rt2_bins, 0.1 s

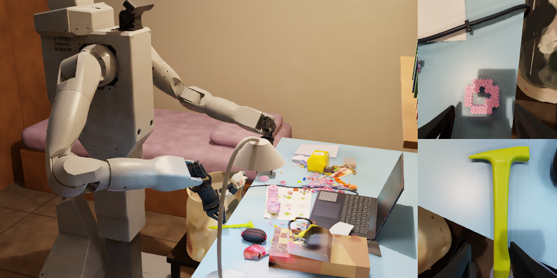R 515 -190 33, 43 20 -88, 39 -92 -1, 38. L 576 272 32, 4 -52 -85, -100 -9 1, 59. Base. Camera 943 -1681 905, -29 89 -34, 95 30 0

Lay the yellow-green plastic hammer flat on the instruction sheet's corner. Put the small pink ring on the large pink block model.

0 129 126 125 128 128 128 147 128 126 126 128 128 129 87 128 128 128
